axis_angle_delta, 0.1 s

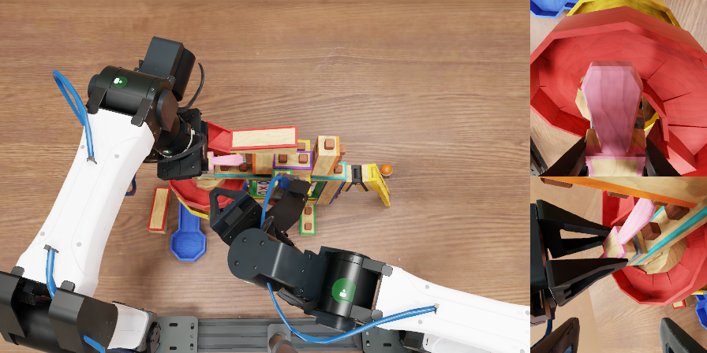R 193 88 262, 66 55 -51, -27 -47 -84, 49. L 275 132 222, 2 -26 -97, 100 4 1, 31. Camera 26 42 910, 31 -2 -95, -1 -100 2

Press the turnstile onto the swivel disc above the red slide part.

right position: 0.0 0.0 0.0; rotation: 0.78 0.23 -0.58 0.1; gripper: 4.9
left position: 0.0 0.1 -0.6; rotation: 0.73 0.66 -0.16 1.2; gripper: 0.0
